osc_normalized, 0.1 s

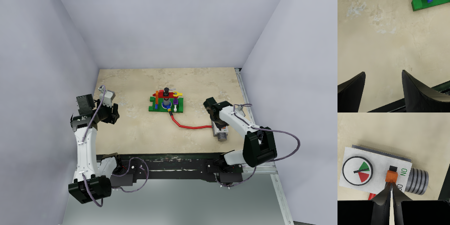R 220 -314 98, 16 -62 -77, -97 -25 0, 0. L 238 304 219, 67 -26 -70, -35 -93 1, 56. Camera -163 8 966, 48 0 -88, -1 -100 -1

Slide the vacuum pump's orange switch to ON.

[-0.009, 0.008, -0.006, 0.010, 0.011, 0.001, 1.00, 0.000, 0.000, 0.000, 0.000, 0.000, 0.000, -0.28]
